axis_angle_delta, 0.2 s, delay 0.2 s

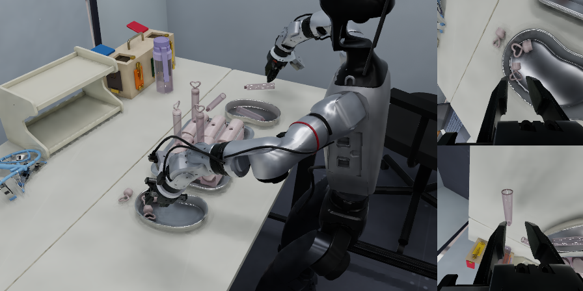R 301 -383 63, 36 -7 -93, -46 86 -24, 32. L 347 294 50, 53 -9 -84, -72 -58 -39, 31. Camera -73 907 735, 32 -75 -58, -92 -40 0

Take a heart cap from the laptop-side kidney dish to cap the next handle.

right position: -0.5 -2.2 -1.2; rotation: -0.76 0.64 -0.06 5.6; gripper: 3.3
